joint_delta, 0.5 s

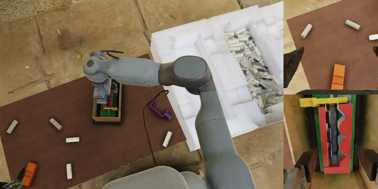R joints 18 83 -75 65 -7 12 -70, 512 35 245, 0 0 -100, 31 95 0, 58. L joints 109 -64 -86 -113 -19 25 61, 296 461 362, 75 -29 -60, -37 -93 -1, 101. Camera 98 -5 1447, 29 -9 -95, -29 -96 0

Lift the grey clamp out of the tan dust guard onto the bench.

R498500500500499500500460
